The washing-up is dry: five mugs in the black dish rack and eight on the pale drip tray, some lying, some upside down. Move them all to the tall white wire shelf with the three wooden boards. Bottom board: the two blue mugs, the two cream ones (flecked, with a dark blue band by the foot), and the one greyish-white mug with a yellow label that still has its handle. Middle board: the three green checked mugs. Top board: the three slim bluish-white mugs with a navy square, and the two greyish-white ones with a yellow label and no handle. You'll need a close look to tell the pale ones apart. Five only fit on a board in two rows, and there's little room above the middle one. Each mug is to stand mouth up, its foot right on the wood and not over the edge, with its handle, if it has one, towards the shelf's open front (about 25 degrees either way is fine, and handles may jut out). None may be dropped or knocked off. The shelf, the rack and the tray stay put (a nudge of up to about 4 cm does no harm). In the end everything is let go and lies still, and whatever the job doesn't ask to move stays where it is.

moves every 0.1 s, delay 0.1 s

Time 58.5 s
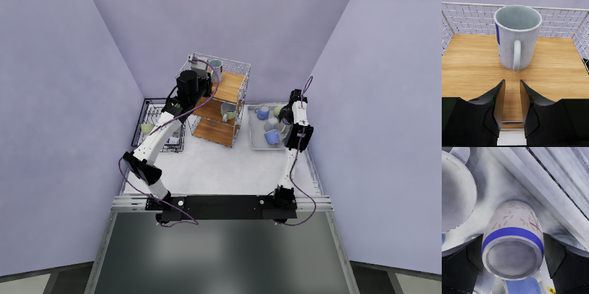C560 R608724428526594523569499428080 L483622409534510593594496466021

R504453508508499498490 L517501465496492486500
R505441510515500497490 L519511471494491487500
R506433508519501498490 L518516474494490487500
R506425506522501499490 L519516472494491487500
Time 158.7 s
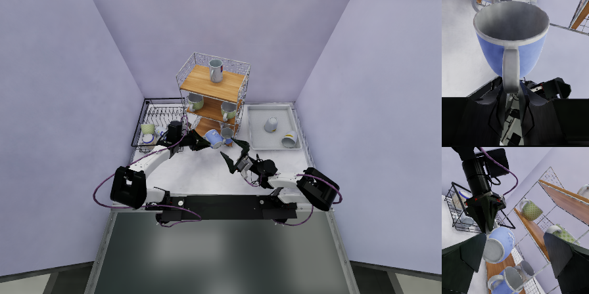C560 R501669350415461536553432551091 L479690368579546540541411520015

R497513499496498496500 L494504547539490509490
R497510500497499497500 L493501547539490510490
R498507501498500498500 L492500547539489511490
R499504501 L491499546538489511490
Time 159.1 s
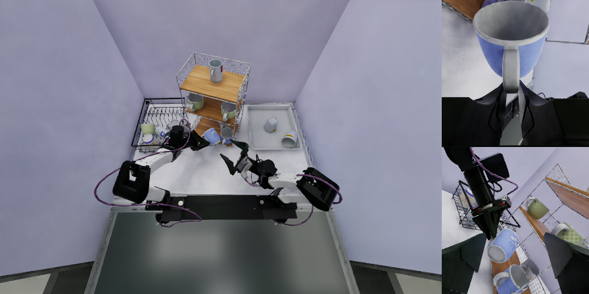C560 R500672349413465535550433555091 L476700376571543555550414502015

R500502501 L491496545537489512490
L492494545537489512490
L492491546536489514490
L492490546536488514490
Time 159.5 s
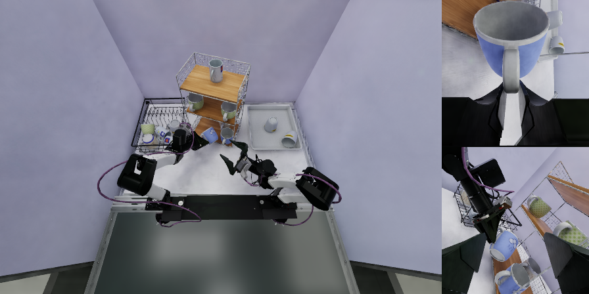C560 R500673349413466536549433555091 L474708383562540567563423488015

L491489546536488516490
L491488546536487516490
L492487547535487518490
L492485548534487518490
